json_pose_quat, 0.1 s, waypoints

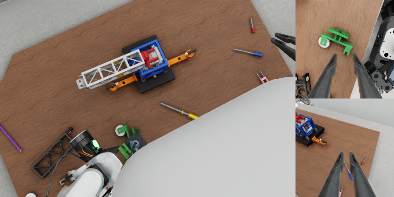R 243 -282 174, 85 37 -37, 40 -92 -1, 10. L 185 78 81, 16 -45 -88, -97 -25 -5, 24. Camera 151 45 817, 15 -8 -99, -45 -89 0
{"right": {"position": [0.243, -0.282, 0.174], "rotation": [0.117, -0.812, -0.168, -0.547], "gripper": 0.010}, "left": {"position": [0.185, 0.078, 0.081], "rotation": [0.130, 0.764, -0.597, 0.208], "gripper": 0.024}}

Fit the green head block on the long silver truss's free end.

{"right": {"rotation": [0.119, -0.815, -0.166, -0.542]}, "left": {"position": [0.187, 0.078, 0.079], "rotation": [0.126, 0.747, -0.624, 0.192], "gripper": 0.025}}
